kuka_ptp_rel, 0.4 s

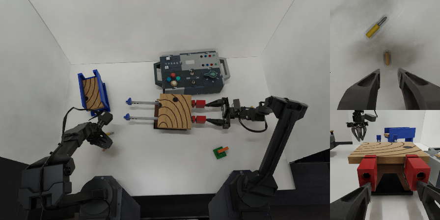R joints -17 48 26 -101 -92 15, 352 -180 94, 8 100 -1, 100 -8 1, 66. L joints 6 -4 55 -1 36 40, 231 320 86, 3 0 -100, -54 -84 -2, 24. Camera -20 32 1017, 39 -1 -92, -4 -100 -1

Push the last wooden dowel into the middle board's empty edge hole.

R: GRIP(66.9)
L: PTP_REL {A1 1.34, A2 2.54, A3 1.26, A4 -0.11, A5 -4.00, A6 -1.15}
L: GRIP(24.4)
